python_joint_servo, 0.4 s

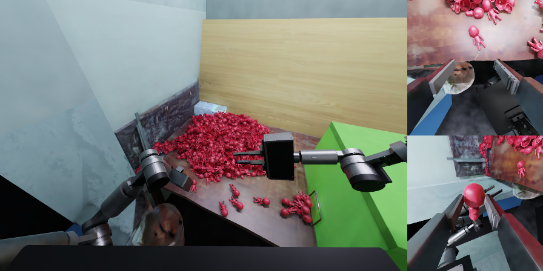R joints 30 70 -68 -113 -84 40 -77, 488 -126 334, 28 90 -34, -21 -29 -93, 30. L joints -114 -101 146 -109 -5 114 -32, 500 103 137, 30 -16 -94, -47 -88 0, 57. Torso joints 577. Base. Camera 141 0 720, 78 0 -63, 1 -100 0
right.servo_j([0.528, 1.221, -1.186, -1.973, -1.470, 0.696, -1.350])
right.gripper.move(0.030)
left.servo_j([-1.993, -1.771, 2.555, -1.897, -0.079, 1.985, -0.565])
left.gripper.move(0.057)
torso.move(0.577)
base.move(0.000, 0.000, 0.000)

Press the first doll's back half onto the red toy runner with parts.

right.gripper.move(0.000)
left.servo_j([-2.102, -1.846, 2.545, -1.538, -0.123, 1.825, -0.734])
